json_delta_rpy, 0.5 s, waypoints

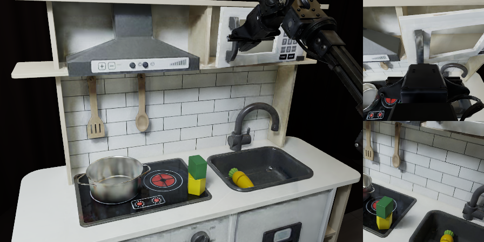R 326 -49 322, 85 -12 -52, -13 -99 1, 0. Camera -183 337 398, 84 -41 -36, -43 -90 3

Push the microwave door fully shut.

{"arm": {"position": {"x": 26.1, "y": 6.9, "z": -0.6}, "rotation": {"roll": 0.4, "pitch": -0.3, "yaw": 0.3}}}
